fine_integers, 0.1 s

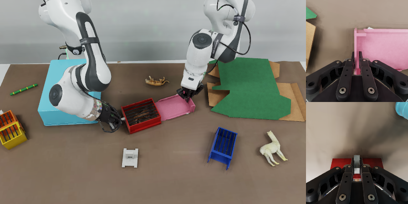R 525 -133 26, -19 53 -83, -94 -33 1, 13. L 415 177 32, 0 0 -100, 33 -94 0, 12. Camera 1052 -30 889, -59 4 -81, 4 100 2
52542,-13319,2560,-22202,15764,6822,1312,41525,17662,3241,30943,5325,-7,1178

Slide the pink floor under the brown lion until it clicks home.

52429,-13513,2166,-22240,15800,6745,13,41621,17099,3408,30931,5323,-33,1202
